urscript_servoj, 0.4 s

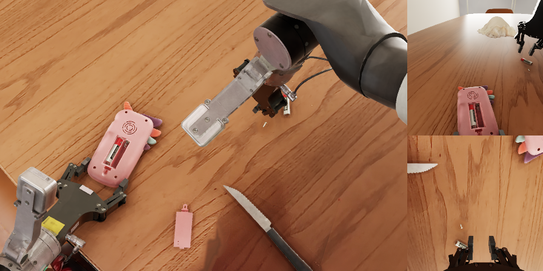R joints 95 -1 -130 -57 26 -3 49, 512 34 78, 14 14 -98, 58 79 20, 24. L joints 36 11 -10 -107 -7 3 -24, 361 243 19, 88 -30 -38, -33 -95 0, 63. Camera 109 32 844, 39 8 -92, 19 -98 0
servoj([1.6638, -0.0256, -2.2633, -0.9915, 0.4575, -0.0580, 0.8558]) # right
rq_move(168) # right
servoj([0.6256, 0.1953, -0.1752, -1.8621, -0.1159, 0.0521, -0.4167]) # left
rq_move(26) # left

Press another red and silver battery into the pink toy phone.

servoj([1.6089, -0.0382, -2.2812, -0.8029, -0.0205, -0.6533, 0.7891]) # right
rq_move(165) # right
rq_move(63) # left
